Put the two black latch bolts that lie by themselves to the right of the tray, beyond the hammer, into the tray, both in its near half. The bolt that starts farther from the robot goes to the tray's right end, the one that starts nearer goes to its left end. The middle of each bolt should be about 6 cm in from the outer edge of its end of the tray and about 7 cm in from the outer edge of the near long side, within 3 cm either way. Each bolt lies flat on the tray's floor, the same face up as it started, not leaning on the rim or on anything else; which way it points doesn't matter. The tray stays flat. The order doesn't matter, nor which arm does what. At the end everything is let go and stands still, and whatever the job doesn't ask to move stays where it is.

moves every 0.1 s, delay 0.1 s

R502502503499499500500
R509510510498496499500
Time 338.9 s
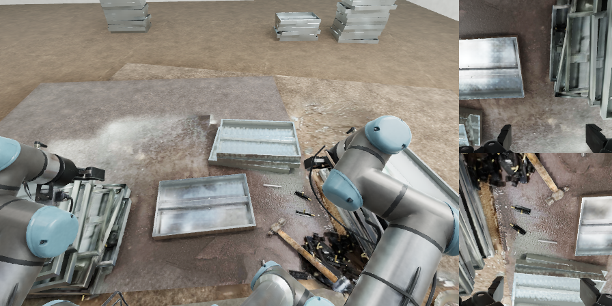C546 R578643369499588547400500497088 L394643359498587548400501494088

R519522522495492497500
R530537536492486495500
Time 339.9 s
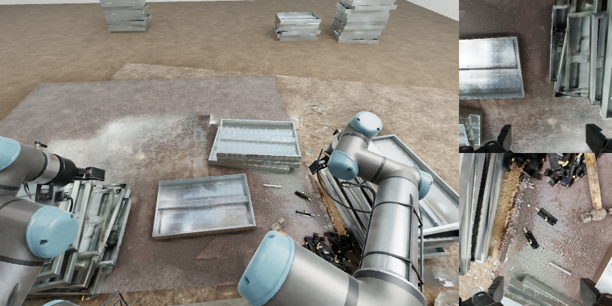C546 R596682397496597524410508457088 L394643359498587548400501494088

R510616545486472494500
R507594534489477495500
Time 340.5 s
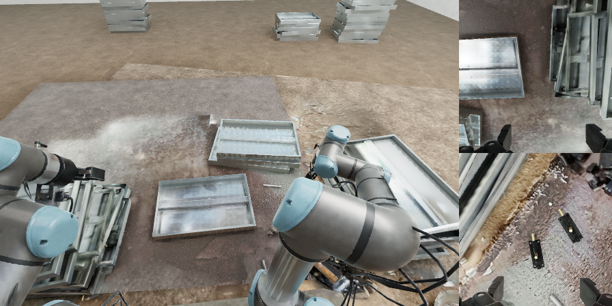C546 R598719410498600508428504430088 L394643359498587548400501494088

R494578512491482497500
R495552507494488498500
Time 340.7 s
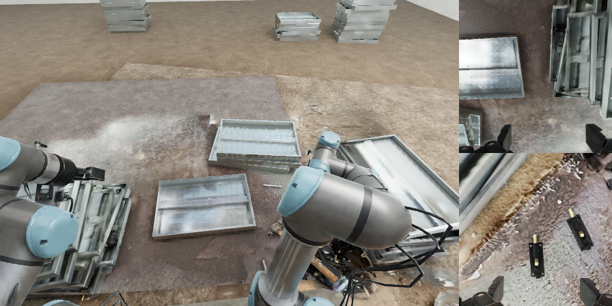C546 R597731412499600503435502424088 L394643359498587548400501494088

R497531504497493499500
R499516502498497499500
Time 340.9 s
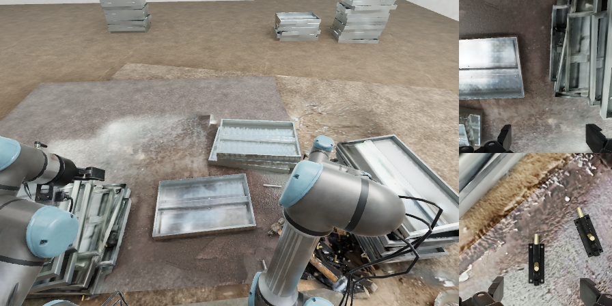C546 R596737412500600501439500421088 L394643359498587548400501494088

R500508502
R500504501
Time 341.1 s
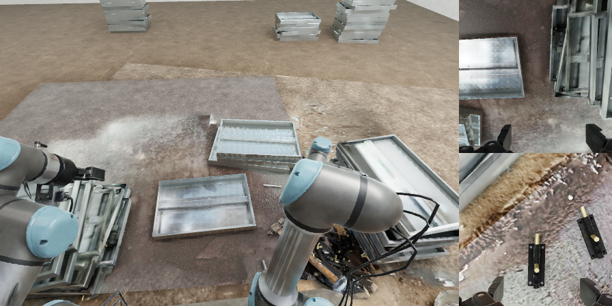C546 R596738412500600500440500420088 L394643359498587548400501494088

hold
hold
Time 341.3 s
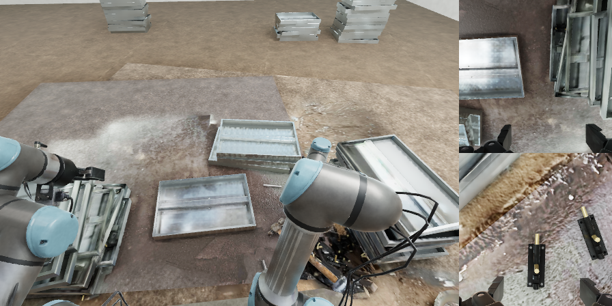C546 R596739412500600500440500420088 L394643359498587548400501494088

hold
hold
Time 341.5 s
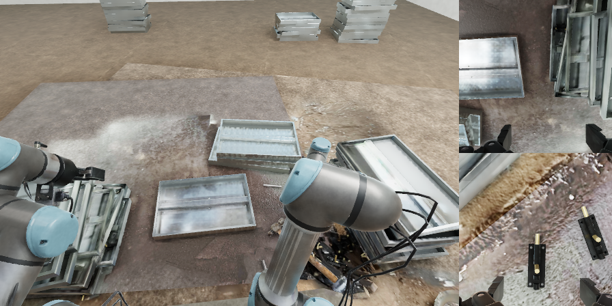C546 R596739413500600500440500420088 L394643359498587548400501494088

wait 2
R501504500500500501460
R502510500500500501460
